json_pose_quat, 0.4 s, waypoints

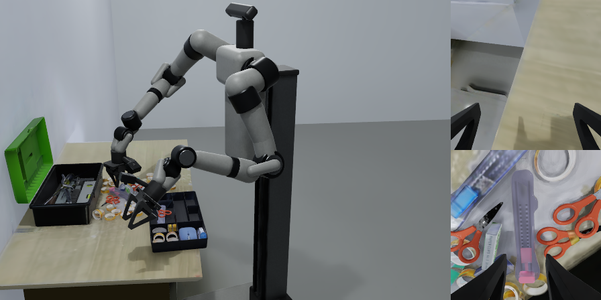R 445 -209 58, 0 0 -100, 91 42 0, 36. L 512 271 148, 74 11 -67, -2 -98 -18, 89. Base. Camera 750 1572 836, -36 -87 -34, -92 38 0
{"right": {"position": [0.445, -0.209, 0.058], "rotation": [0.001, -0.540, -0.842, 0.001], "gripper": 0.036}, "left": {"position": [0.512, 0.271, 0.148], "rotation": [0.078, -0.912, 0.044, -0.401], "gripper": 0.089}, "base": [0.000, 0.000, 0.000]}

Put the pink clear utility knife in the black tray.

{"right": {"position": [0.442, -0.203, 0.023], "rotation": [0.000, -0.525, -0.851, 0.001], "gripper": 0.037}, "left": {"rotation": [0.078, -0.911, 0.043, -0.402]}, "base": [0.000, 0.000, -0.001]}
